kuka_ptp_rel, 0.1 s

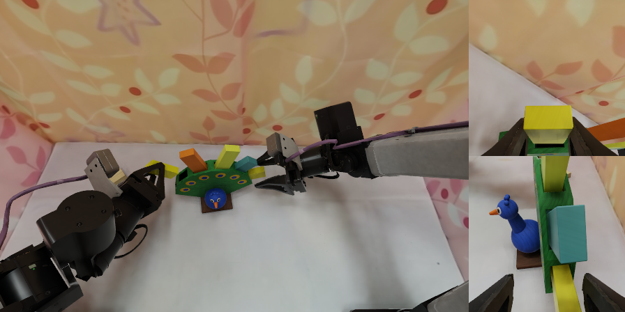R joints 19 106 47 2 -60 -53, 293 -58 98, -2 91 -42, 100 2 1, 50. L joints -44 57 13 22 -26 -59, 268 154 158, 90 -26 -35, 7 -71 70, 28. Camera 53 3 574, 52 -1 -86, -1 -100 0

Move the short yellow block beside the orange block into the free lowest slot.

R: PTP_REL {A1 1.12, A2 1.25, A3 0.65, A4 1.46, A5 0.55, A6 1.54}
R: GRIP(50.4)
L: PTP_REL {A1 1.99, A2 -1.00, A3 0.26, A4 -1.39, A5 2.78, A6 1.76}
L: GRIP(0.0)
